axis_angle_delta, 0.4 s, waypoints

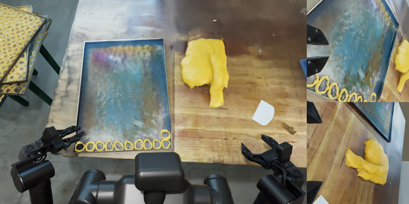R 268 -439 192, 74 33 -58, 40 -92 -1, 103. L 269 370 157, 55 -52 -65, -74 -66 -9, 23. Camera 37 13 1165, 37 1 -93, 5 -100 1

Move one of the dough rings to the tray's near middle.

left position: 0.1 -7.3 -3.9; rotation: 0.27 0.15 -0.95 26.4; gripper: 2.0
